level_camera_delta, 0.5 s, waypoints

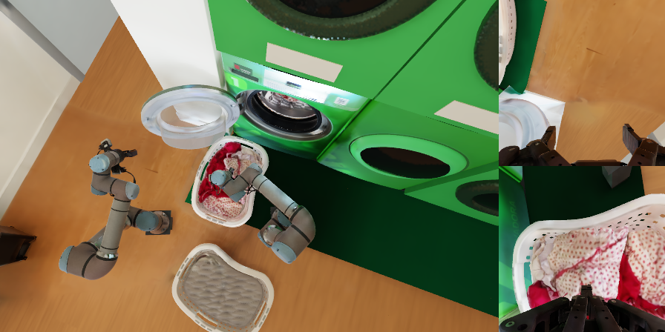R -119 1667 347, 12 97 21, -47 24 -85, 1. L -685 1473 454, -2 88 47, -100 1 -5, 87. Camera 2087, 0 97 24, 100 0 0

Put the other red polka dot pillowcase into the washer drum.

R464590452497515503540
